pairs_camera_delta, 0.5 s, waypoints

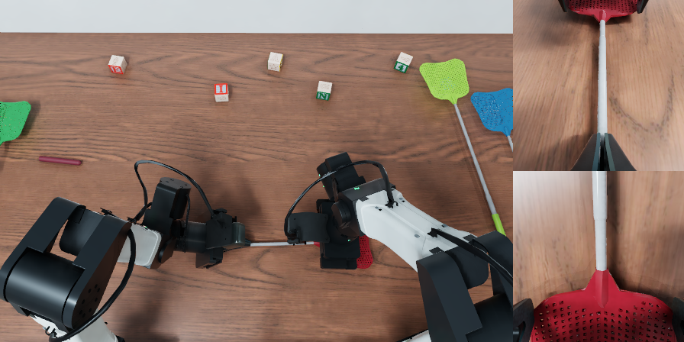R 140 139 885, -13 39 91, -1 -92 39, 85. L -25 143 887, 86 18 47, 2 92 -39, 5. Camera 893, -2 -41 -91

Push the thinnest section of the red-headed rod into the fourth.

R: position x=-20 y=-2 z=-2 rotation rx=-1.5 ry=-4.8 rz=+1.2 grip=-11 | L: position x=+0 y=+1 z=-1 rotation rx=-0.2 ry=+0.6 rz=+0.1 grip=-4
